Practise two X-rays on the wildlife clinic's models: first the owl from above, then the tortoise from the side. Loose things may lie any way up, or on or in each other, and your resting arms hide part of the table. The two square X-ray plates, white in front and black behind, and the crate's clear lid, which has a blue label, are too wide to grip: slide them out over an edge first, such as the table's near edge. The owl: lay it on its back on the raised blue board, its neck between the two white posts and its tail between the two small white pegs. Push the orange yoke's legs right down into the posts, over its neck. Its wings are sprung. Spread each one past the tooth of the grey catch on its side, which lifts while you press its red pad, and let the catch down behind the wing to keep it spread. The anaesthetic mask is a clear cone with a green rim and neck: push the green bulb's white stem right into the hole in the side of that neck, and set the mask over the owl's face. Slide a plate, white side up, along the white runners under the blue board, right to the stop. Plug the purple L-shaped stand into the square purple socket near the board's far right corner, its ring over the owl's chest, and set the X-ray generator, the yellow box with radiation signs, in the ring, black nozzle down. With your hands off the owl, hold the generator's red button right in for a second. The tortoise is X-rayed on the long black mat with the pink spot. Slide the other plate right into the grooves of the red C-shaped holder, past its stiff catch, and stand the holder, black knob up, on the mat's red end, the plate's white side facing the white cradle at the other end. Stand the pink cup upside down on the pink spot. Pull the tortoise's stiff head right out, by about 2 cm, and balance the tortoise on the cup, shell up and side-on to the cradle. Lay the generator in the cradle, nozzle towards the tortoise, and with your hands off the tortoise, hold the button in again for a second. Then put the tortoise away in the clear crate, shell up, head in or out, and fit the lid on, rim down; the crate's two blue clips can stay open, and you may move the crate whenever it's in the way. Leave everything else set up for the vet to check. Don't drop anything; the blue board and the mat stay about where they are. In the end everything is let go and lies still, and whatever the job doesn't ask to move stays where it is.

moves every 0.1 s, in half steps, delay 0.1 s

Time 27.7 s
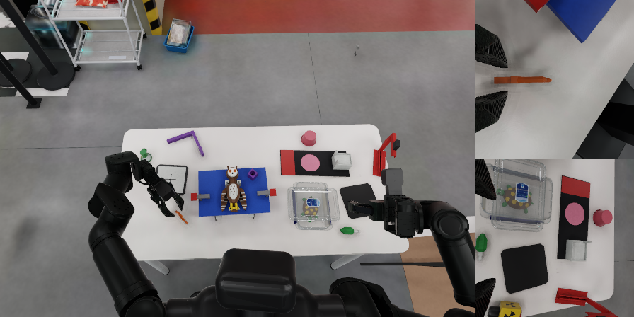C563 R610755343499588548600500503095e642711248 L443815351534587465428501431032e416715312

L501514494
L500508496500500500468
L498504498500500500468
L498504498500500500477
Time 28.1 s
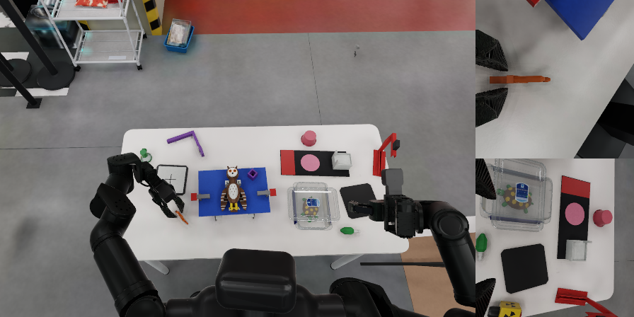C563 R610755343499588548600500503095e642711248 L443816351534587465427501431016e417716312

L500506498498500502493
L500506498498500502493
L500506498500500500493
L498506496
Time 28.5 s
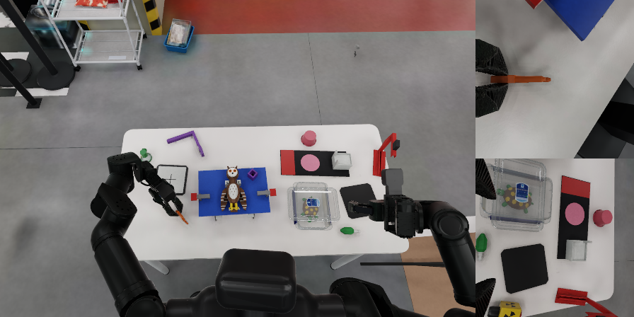C563 R610755343499588548600500503095e642711248 L443816351534587465427501432008e417716312

L498506496
L498506496
L498506496
L498506496
L498506496
L498506496
L498506496
L498506496
L498506496
L498506496
L498506496
L498506496
R472510501504496500500 L498484496
R444520501506494501500 L498460496
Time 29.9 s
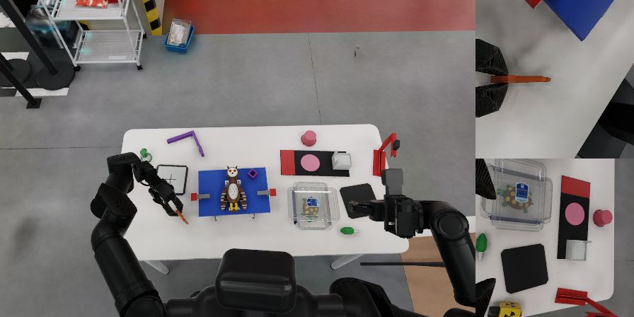C563 R610755343499588548600500503095e642711248 L443816351534587465427501432009e417716312

R425528497506492501500 L498442502
R451518496504494502500 L499458506
R449518497504494502500 L505456506510504497492
R442522501506494501500 L509442505516508495492
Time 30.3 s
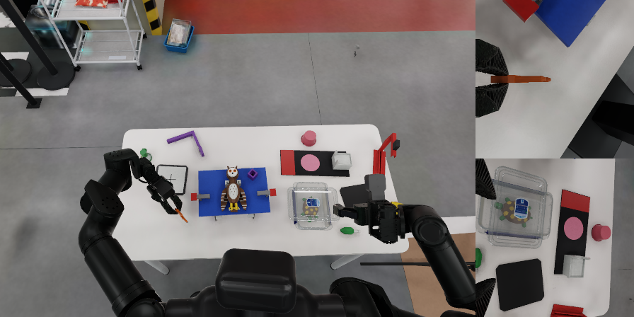C563 R598759343497585552600499507095e641714247 L444808350534587465427502432009e411706311

R425528495506490501500 L513424513518510494492
R451518496504494502500 L509450511512506497492
R449518497502494502500 L511452509514506495492
R440522501506494501500 L513442507517510492492
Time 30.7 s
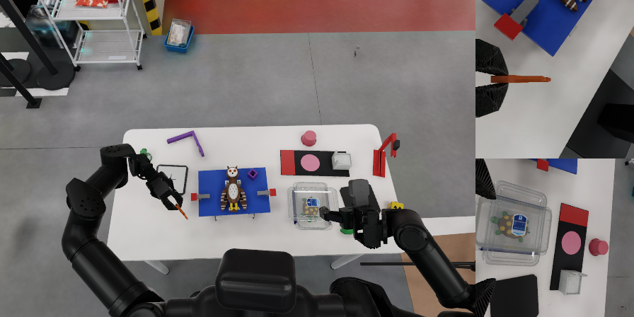C563 R588763344494583555599500511095e640716248 L446797352535589472423510437009e405697307

R425528497506490499500 L519426514521512490492
R449520495502494500500e505488516 L513448513516506495492
R451520494502494500500 L513452509516506495492
R442522499506494501500 L515444509517510492492
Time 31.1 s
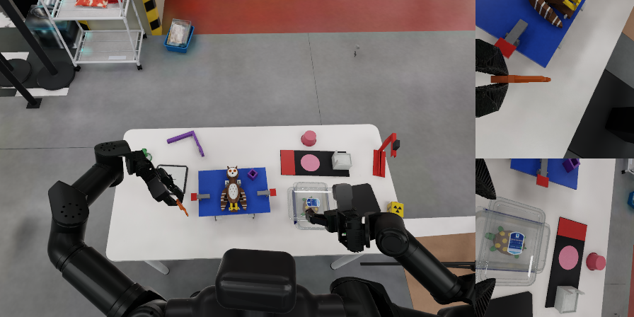C563 R577767344492581558599499514095e641714252 L449787353538590480420521444009e400690302

R425528493506490501500 L519430514521512490492
R449520493502492500500 L513452511516508495492
R451520492502492500500e502486544 L513464509516508495492
R442522501506492499500 L517464511519510492492
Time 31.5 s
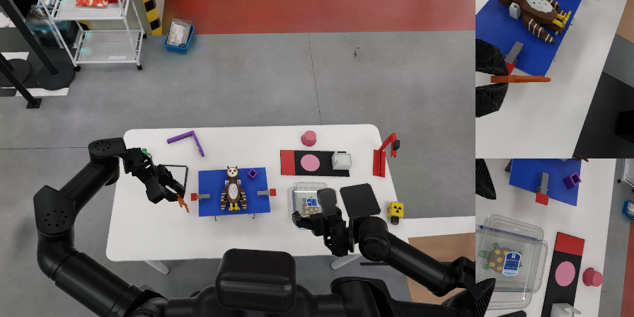C563 R566772344489578561598499519095e641712259 L452777355541590487417531453009e396687297

R427528497506492499500 L519456512521512490492e488480481
R444514501504494504500 L513470507514506495492e493484489
R442514501505494506500 L509480507514506497492
R440520503506494501500 L513484507518510494492
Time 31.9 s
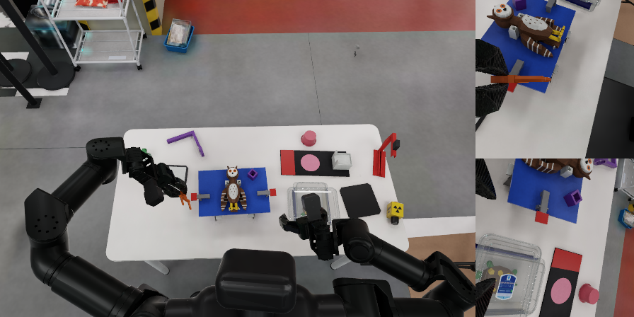C563 R555776344487576564597497523095e636724264 L455771356544589495416540462009e394684294

R421528495504492504500 L519476510521512490492
R448516499504494502500 L513482507513508493492
R448518499504496502500 L513488507514508495493
R440522503506494501500 L517492509517510492493
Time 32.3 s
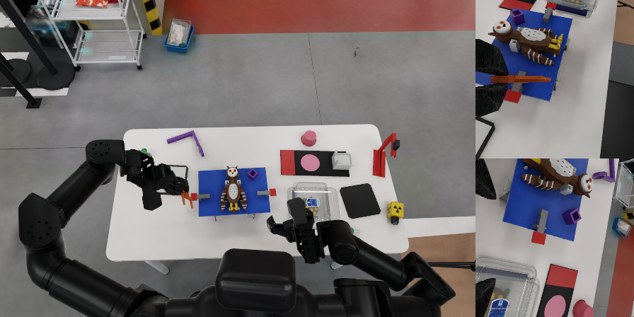C563 R545780343484574566596497527095e629735266 L458768357548588502416547472009e393684292

R421530495504492504500 L521490508519512490493
R449518497 L510494503512508495493
R447518495502494502500 L512496503514508495493
R440520503506494499500 L517498507517510492493
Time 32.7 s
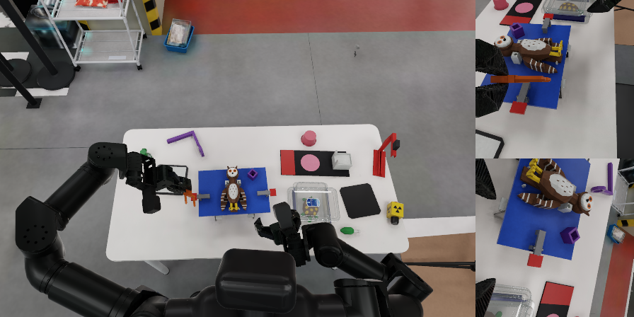C563 R534784344481571568595497530095e621745267 L461767359552585508417553484009e391685290

R423528497504492502500 L521498508519510490493
R447518497502494502500 L513498507514506495493
R447518497504494502500 L511498505514508495493
R438522502506494499500e449534497 L517496509517510492493
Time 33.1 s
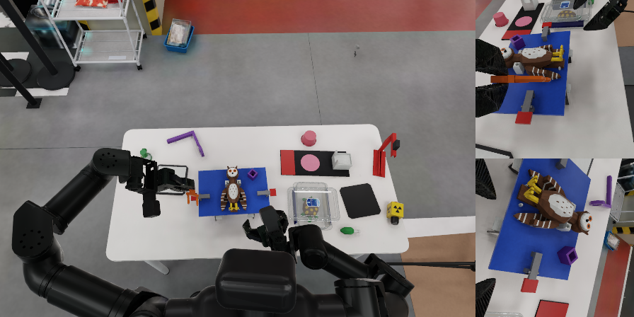C563 R523788344479569570594495533095e612751269 L464766360557581514418558496009e390687288

R423530493504492502500e441536495 L519498508519510490493
R447518495502494502500 L512500505512506495493
R477510492 L517500507517510492493
R496500500 L525496514529516489493
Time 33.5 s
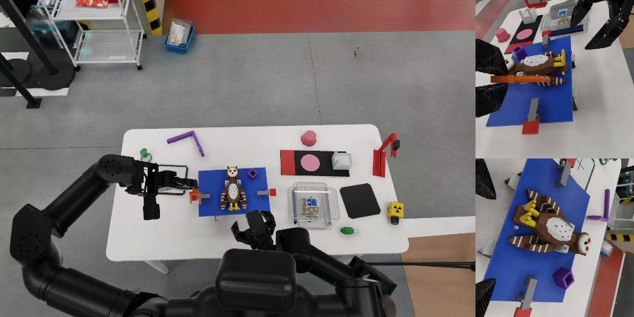C563 R512792344476566571593493537095e604757268 L468766362563576520422562511009e389688286

L529498509531518487493
L531498509531518485493
L529500509529518485493
L529500509529518487493
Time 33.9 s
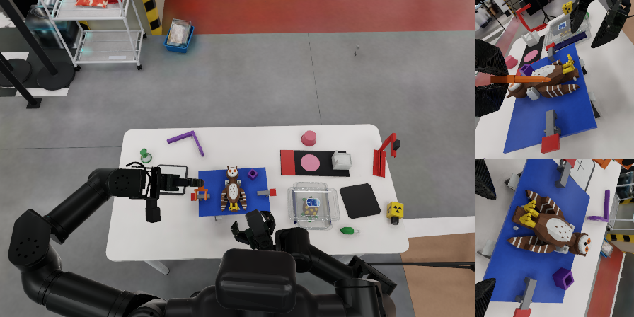C563 R512792344476566572593493537095e603757269 L473765365572564527431563535009e388691284

L529500511531518487493
L529502509531518487493
L529504507529518487493
L529506505529518487493
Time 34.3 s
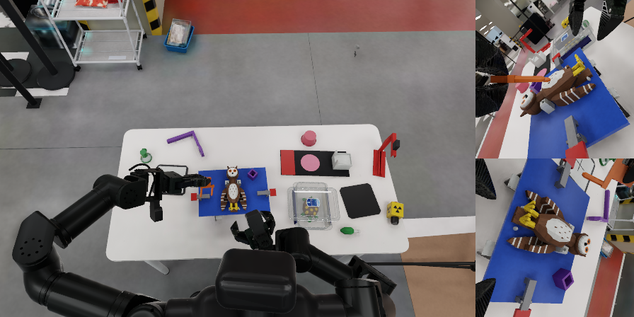C563 R512792344476566571593493537095e603757269 L479764368581550530443558558009e388694284

L529506507529518487493
L527508508529518487493
L527510510529518487493
L527514510529516487493
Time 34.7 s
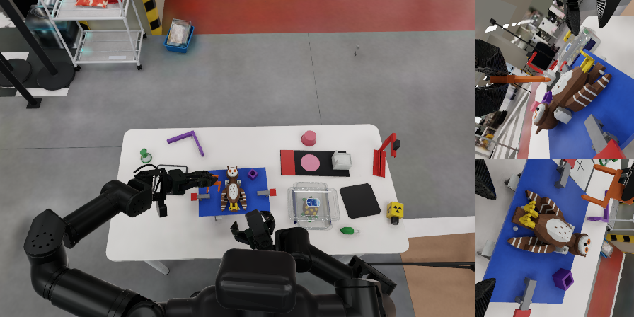C563 R512792344476566571593493537095e603757269 L486763370589535527458547578009e390699287

Re495504490 L527518510529516489493
Re495504490 L527522508529518489493e532532541
L525522510529518487493
L525528510529518489493
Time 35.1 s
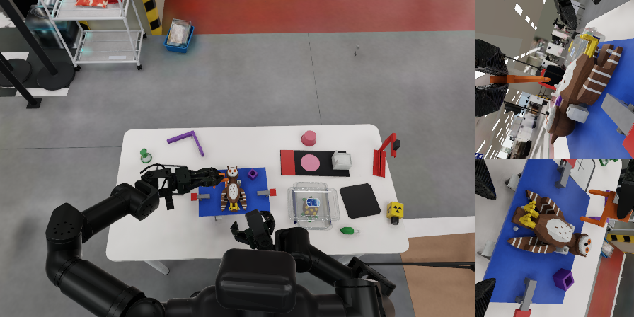C563 R512792344476566571593493537095e603757268 L491764372595522523470533590009e394704293

L523530508527516491493
L521524508523514492493
L515518509519510492493
L507512507510504495493
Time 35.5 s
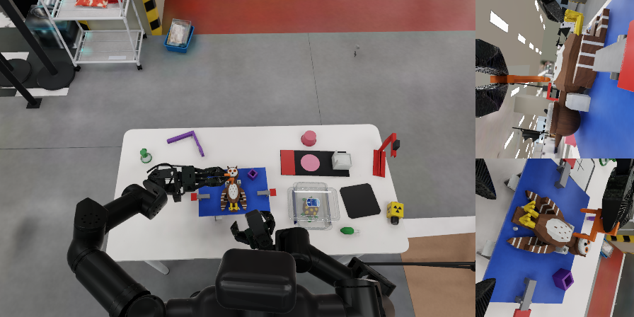C563 R512792344476566571593493537095e603757268 L497768374599511513485514598009e404715301

L507510505508504497493
L509508505512506497492
L512510505514508495492
L511512505512508495492
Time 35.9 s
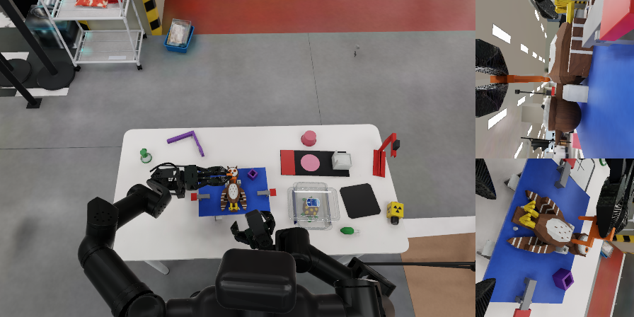C563 R512792344476566571593493537095e603757268 L499770375599507510490507599009e409720304

L509510507512506495493
L505506506508502497492
L500504502
hold
